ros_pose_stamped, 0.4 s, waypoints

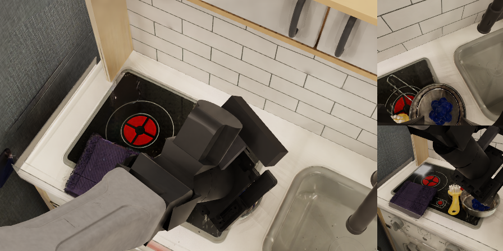R 360 -88 49, 58 -29 -76, -45 -89 0, 57. Camera 84 -177 828, 40 21 -89, 48 -88 0
pose: {position: {x: 0.3599, y: -0.0878, z: 0.0490}, orientation: {x: 0.913, y: -0.216, z: 0.336, w: 0.081}}
gripper: {position: 0.0574}

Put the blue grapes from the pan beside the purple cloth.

pose: {position: {x: 0.3753, y: -0.0908, z: 0.0275}, orientation: {x: 0.911, y: -0.214, z: 0.344, w: 0.079}}
gripper: {position: 0.0589}
